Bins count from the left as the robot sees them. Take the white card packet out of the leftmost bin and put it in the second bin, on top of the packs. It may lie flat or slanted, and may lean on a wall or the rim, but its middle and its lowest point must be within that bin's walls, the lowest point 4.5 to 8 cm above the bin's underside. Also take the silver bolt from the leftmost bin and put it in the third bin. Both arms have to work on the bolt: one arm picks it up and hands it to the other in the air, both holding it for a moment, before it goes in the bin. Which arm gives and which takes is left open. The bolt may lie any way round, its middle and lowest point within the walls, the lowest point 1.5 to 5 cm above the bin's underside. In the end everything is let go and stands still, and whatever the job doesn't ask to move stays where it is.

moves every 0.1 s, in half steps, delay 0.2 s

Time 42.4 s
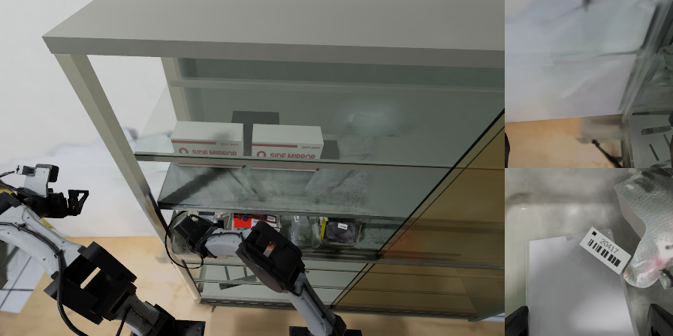C549 R461719374495564576600502505072 L374650357505557582600500494098

R507500484492490495492
R509502484492494495492
R509502484492494495492
R509502486493494494492
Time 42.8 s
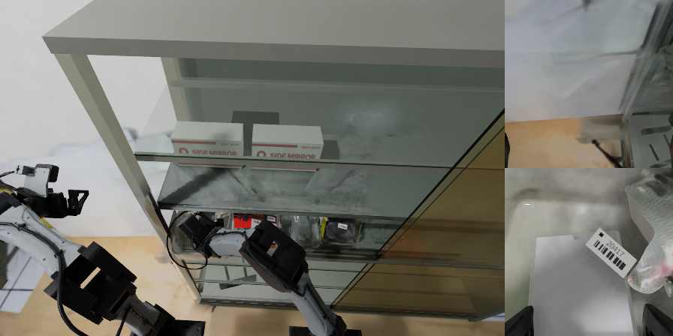C549 R460719374490565575599502511064 L374650357505557582600500494098

R509502484493494494492
R511502483493496494492
R511502483493496494495
R511502485493496494495
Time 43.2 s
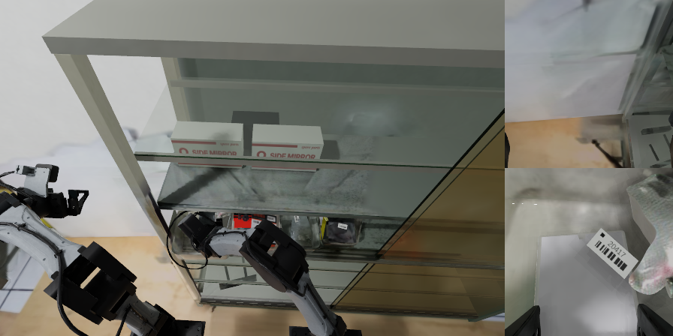C549 R460719374490566575599502512058 L374650357505557582600500494098

R511502483493496494506
R511502483493496494500
R511502483493496494500
R511502483493496494500
R511502483493496494500
R509500486494496496500
R508500488494498496500
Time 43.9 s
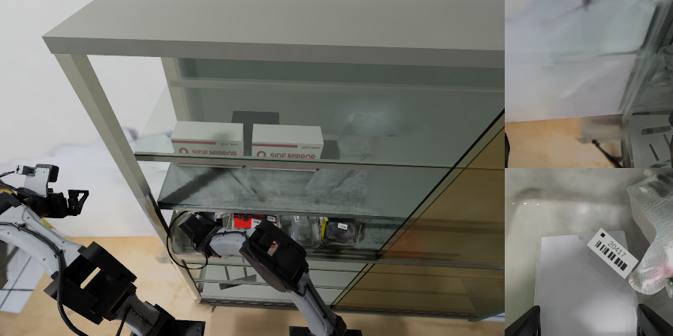C549 R460719374489566575599502512058 L374650357505557582600500494098

R507500491496498495500
R506500493
R506500493
R507500495
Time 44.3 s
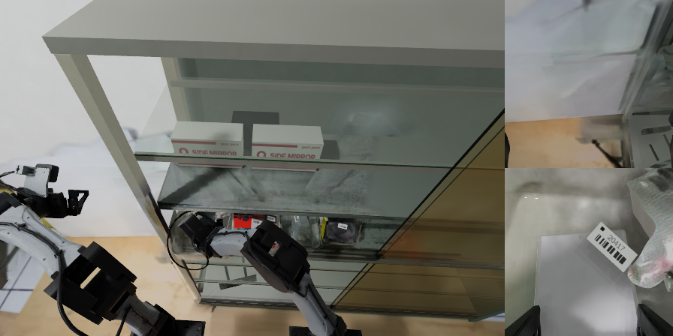C549 R461719373488567573599502514058 L374650357505557582600500494098

R507500495
R506500493
R506500493
R507500495
R507500495
R507500495
R507500495
R509484486496500500500
R513468478494500502500
R508460476495500504500
R501454485498502505500
R491450493501504508500
R484444498502506510500
